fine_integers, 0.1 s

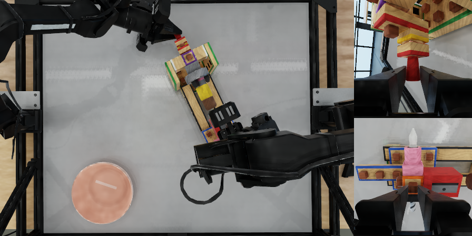R -61 -135 142, -1 0 -100, 91 42 -1, 13. L 236 -4 82, -15 -89 -43, -20 46 -87, 18. Camera -5 -6 716, 1 1 -100, -1 -100 -1
-6135,-13519,14229,-16913,-26417,67,1308,23646,-355,8165,1400,-24740,15206,1764

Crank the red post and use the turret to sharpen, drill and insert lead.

-5758,-13317,14228,-16860,-26451,81,0,23650,-364,8166,1388,-24738,15217,0
